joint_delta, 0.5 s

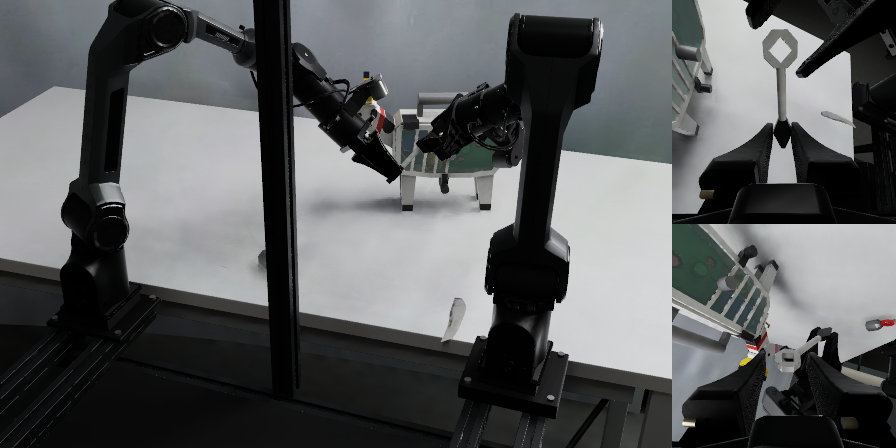R joints 10 84 -44 71 48 50, 312 -122 194, 38 72 -58, -92 25 -30, 44. L joints -32 105 -70 -56 40 68, 287 -62 141, -1 -77 -64, -93 -22 28, 19. Camera -943 -322 740, 84 24 -49, 27 -96 0

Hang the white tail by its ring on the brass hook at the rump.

R501500501500499499456 L500500500500499500481
